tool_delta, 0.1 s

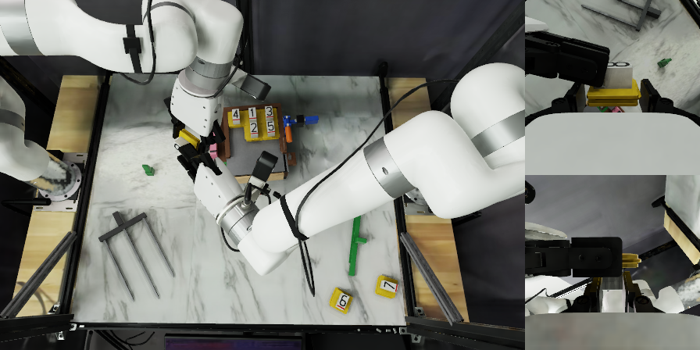R -162 681 287, -63 8 77, -27 91 -32, 20. L -158 694 322, -26 91 -32, -80 -2 60, 62. Camera 991, 0 94 33, 100 0 0

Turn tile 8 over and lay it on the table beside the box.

R492503499499499503480 L500500493500500500502
